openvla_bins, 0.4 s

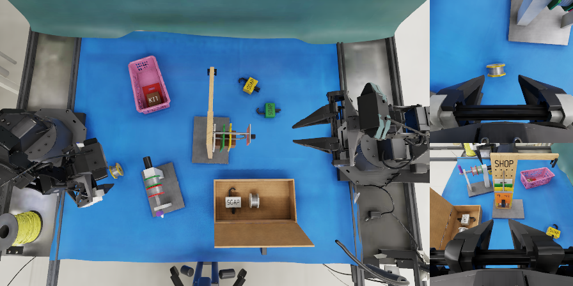R 183 -21 548, -90 8 43, 0 -98 18, 25. L -293 82 685, 35 8 94, 37 90 -21, 59. Camera 771, 1 -19 -98

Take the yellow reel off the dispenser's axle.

128 128 128 128 128 128 94 123 130 133 129 121 122 234
